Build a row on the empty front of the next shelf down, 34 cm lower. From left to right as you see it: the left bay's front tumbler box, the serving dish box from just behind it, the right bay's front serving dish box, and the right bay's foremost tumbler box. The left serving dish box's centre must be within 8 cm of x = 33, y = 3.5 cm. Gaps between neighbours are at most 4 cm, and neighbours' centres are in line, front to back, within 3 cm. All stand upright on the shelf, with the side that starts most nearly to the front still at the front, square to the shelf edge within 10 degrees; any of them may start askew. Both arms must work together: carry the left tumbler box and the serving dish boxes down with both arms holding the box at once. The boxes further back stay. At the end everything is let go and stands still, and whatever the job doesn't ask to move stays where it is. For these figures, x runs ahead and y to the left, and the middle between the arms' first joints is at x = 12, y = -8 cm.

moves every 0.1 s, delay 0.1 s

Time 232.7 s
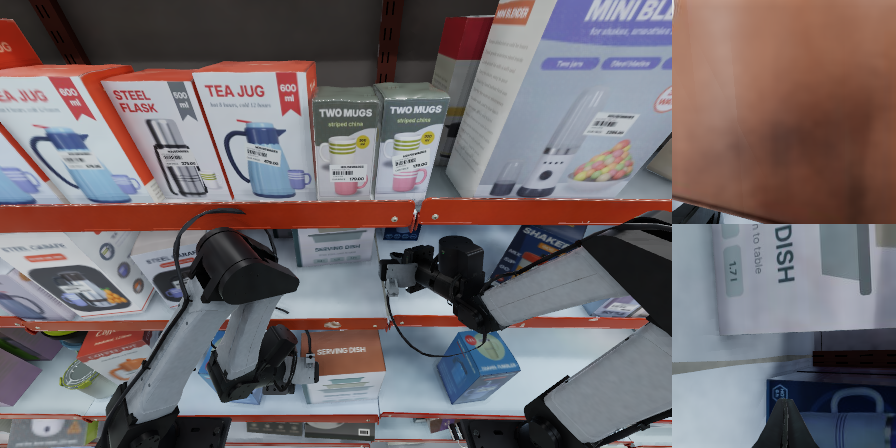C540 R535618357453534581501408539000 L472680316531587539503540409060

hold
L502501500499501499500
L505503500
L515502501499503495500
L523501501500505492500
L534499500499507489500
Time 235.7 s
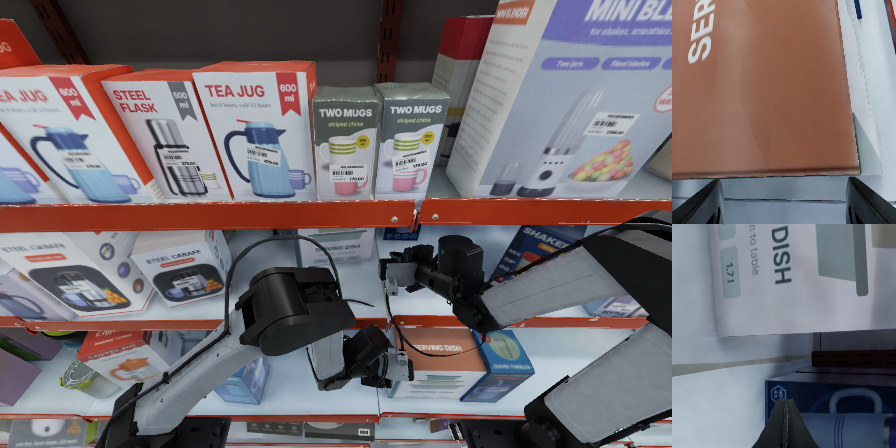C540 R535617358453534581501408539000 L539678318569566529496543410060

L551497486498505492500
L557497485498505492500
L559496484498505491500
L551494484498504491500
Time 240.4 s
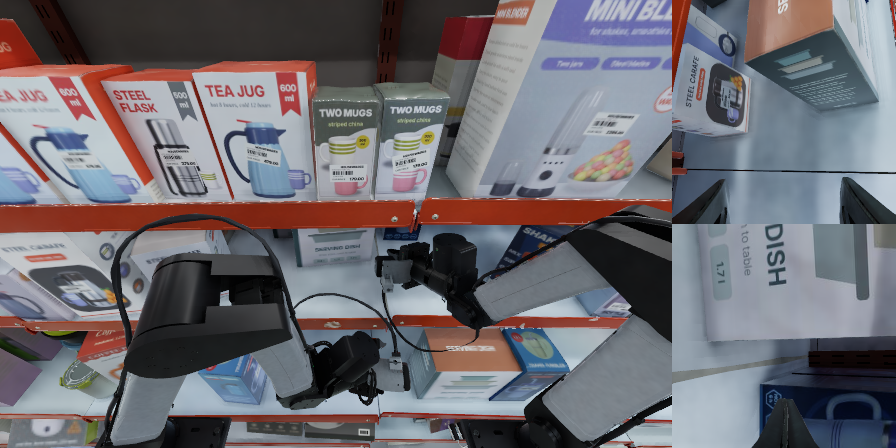C540 R534617360454533583501407538000 L527652309568561542502555417051

R500502504 L473472508507497502492
R500503504501500497500 L473473510507497502488
R500502503501500497500 L474475511507497502492
R500502503502501497500 L474477512507498502489
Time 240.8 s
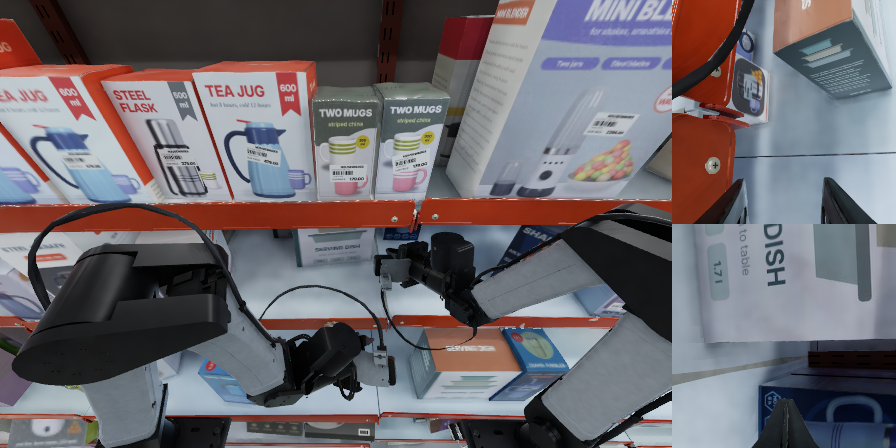C540 R534618361455533583501407538000 L518642311567558545503559420035

R500502503 L474479513507498502493
R500503503 L474481514507497502489
R501503504 L475483514507498502492
R500502504 L475486516506498503489
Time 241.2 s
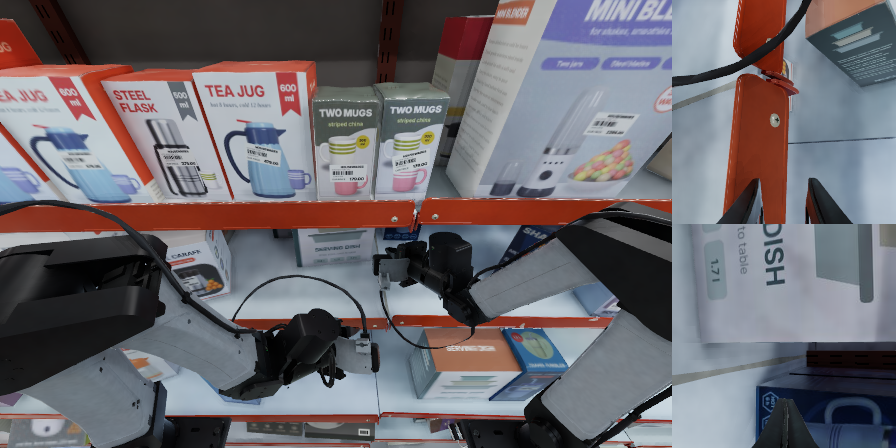C540 R533618362455533583500407537000 L510634315566555551505565424021

R500503504 L474488517506498503493
R500502504 L476490517505498503492
R500502504501500498500 L476492517505498504495
R500502504 L477493518504498504491
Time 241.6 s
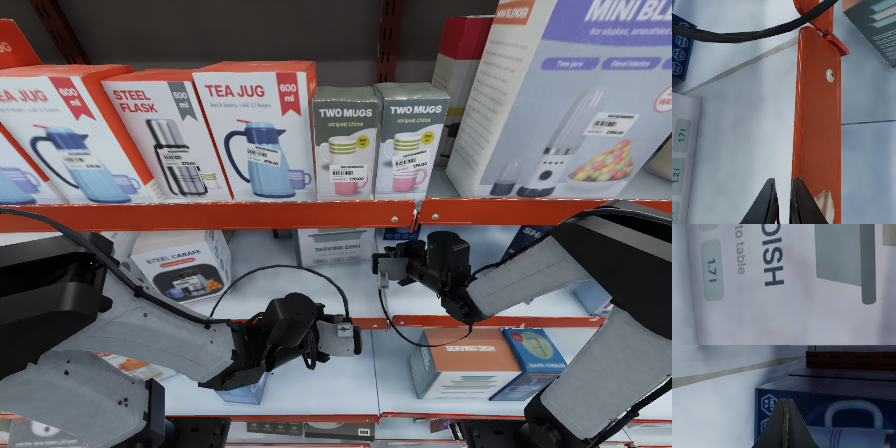C540 R533618363455533583500407537000 L502629322563552558508569429007

R500503504501500497500 L477494519504499504495
R500503504502500497500 L477495521505499504500
R500503504502500497500 L476496522505499504500
R500503505 L475497525505499505500
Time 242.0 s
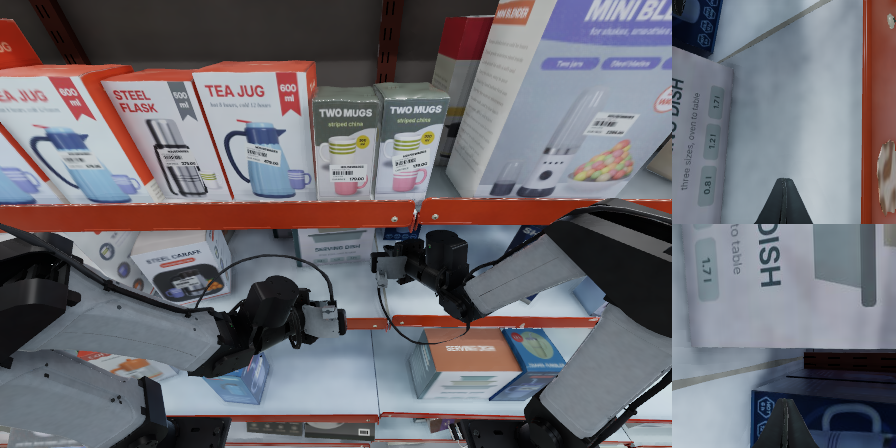C540 R532618364456532584499407536000 L494627331559550563510573433000

R500503505 L475496527505498505500
R500502504 L483497519504500504500
R500504504 L484496520504501504500
R500504506 L482494524504500504500
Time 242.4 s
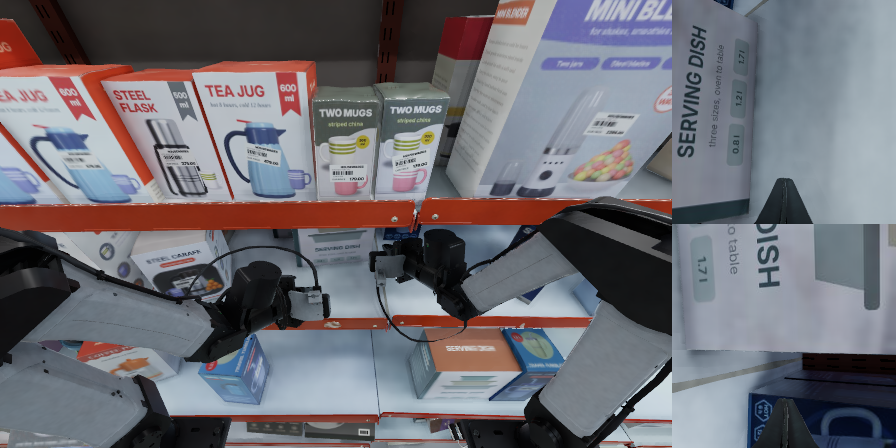C540 R532618366456532584499406535000 L485626339553550568510576436000

R500504505 L486494521504500503500
R500504506 L488492524504501503500
R500504507 L487491530505500503500
R500504507 L490491528505500502500
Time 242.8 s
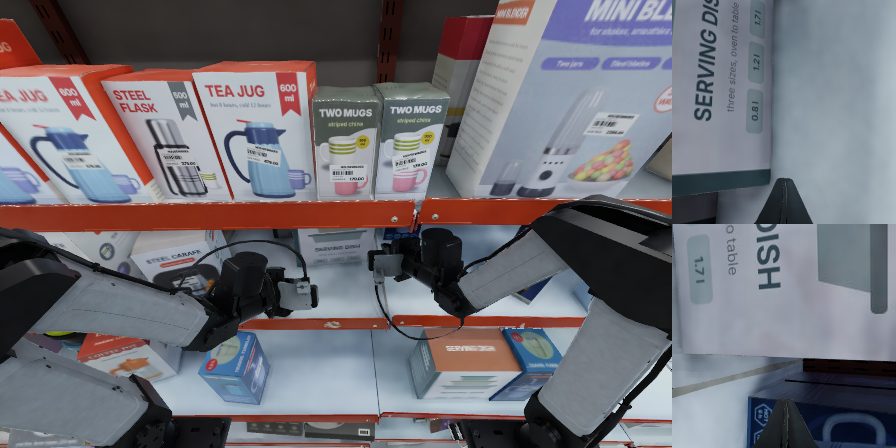C540 R531619367456532584499406535000 L477625346550549571509579439000

R501504508501499498500 L490495528504501503500
R501505509 L489495531504501504500
R500505511 L490493535505501504500
R500506511500498498500 L493493532505501503500
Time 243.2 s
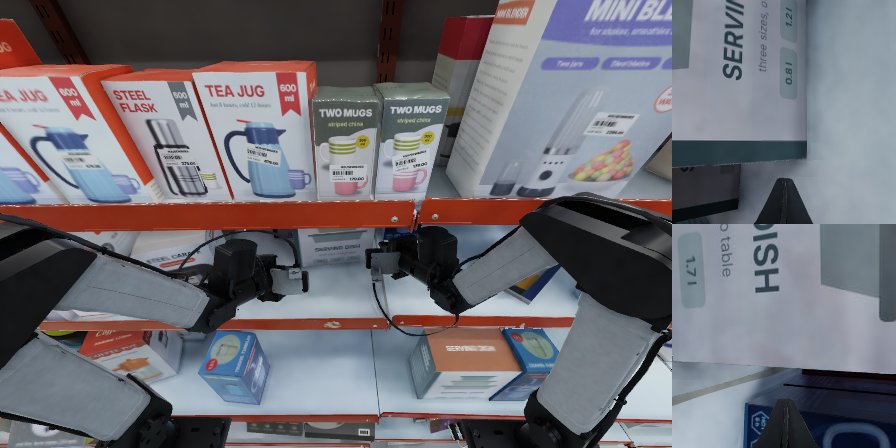C540 R530620370456532584498406535000 L471624356546548575508581442000

R501504508 L498495522504502502500
R502505508 L500496520503502502500
R501507507499498498500 L501496521503502502500
R501508508499498498500 L500495522503502501500
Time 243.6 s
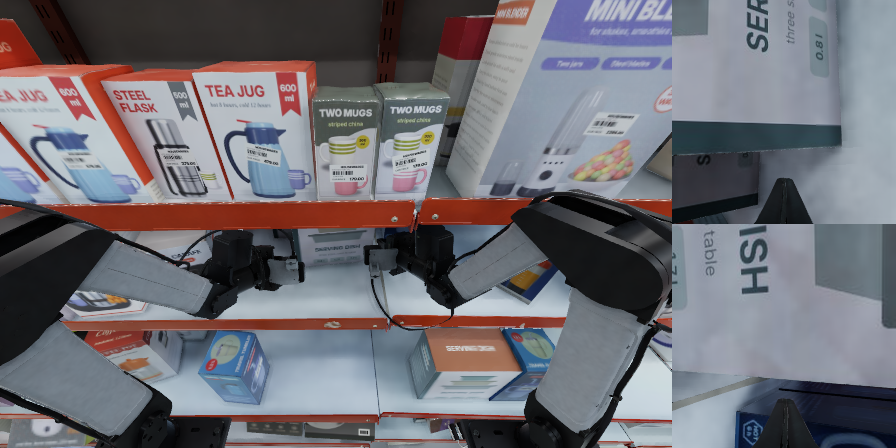C540 R529619373455531584498406533000 L468624362544547576506583445000

R501508506499498498500 L501496518
R502508505499498498500 L502497516502501501500
R502508505498498499500 L504497515
R502508506498498499500 L503497516
